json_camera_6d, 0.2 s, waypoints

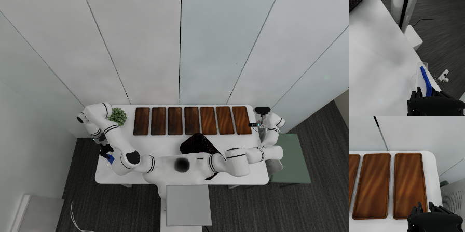R 570 70 1331, 0 12 99, 100 -2 0, 17. L -414 253 1158, 18 78 60, -54 59 -60, 20. Camera 1305, -2 -46 -89
{"right": {"position": [0.570, 0.070, 1.331], "rotation": [-0.017, -0.993, 0.121, 1.000, -0.017, 0.003], "gripper": 0.017}, "left": {"position": [-0.414, 0.253, 1.158], "rotation": [0.824, 0.216, -0.524, -0.537, 0.593, -0.600], "gripper": 0.020}}

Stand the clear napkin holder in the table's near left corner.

{"right": {"position": [0.570, 0.069, 1.331], "rotation": [-0.017, -0.993, 0.119, 1.000, -0.017, 0.003], "gripper": 0.018}, "left": {"position": [-0.422, 0.257, 1.157], "rotation": [0.824, 0.212, -0.526, -0.536, 0.592, -0.601], "gripper": 0.000}}
